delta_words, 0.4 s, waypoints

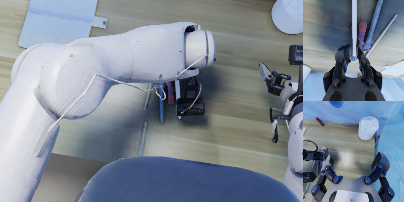R 308 825 216, 0 58 82, 100 2 -2, 121. L 72 989 228, 0 100 0, -100 0 -6, 20. Camera 1030, 0 99 16, 100 0 0

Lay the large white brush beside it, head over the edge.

L left 1 down 3 away 6 tipaway 0 open 1
